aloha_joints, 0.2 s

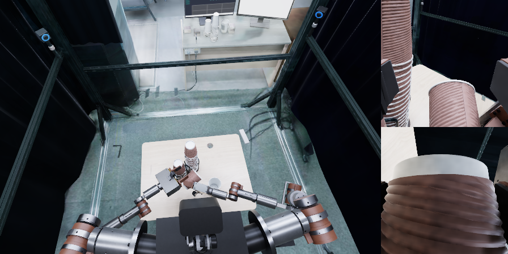R joints -80 71 35 -91 18 1 -100, 315 33 211, 42 89 -20, -9 26 96, 69. L joints -73 -77 138 -114 14 4 -24, 356 58 320, 49 -87 -3, -84 -48 23, 72. Camera -83 15 1514, 53 -2 -85, -8 -100 -3
[-1.280, -1.346, 2.414, -1.991, 0.247, 0.066, -0.425, 1.00, -1.402, 1.247, 0.604, -1.587, 0.322, 0.021, -1.746, 0.96]

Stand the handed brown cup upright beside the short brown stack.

[-1.510, -1.242, 2.486, -2.083, 0.162, 0.386, -0.517, 0.93, -1.340, 1.301, 0.541, -1.515, 0.211, 0.073, -1.854, 0.92]
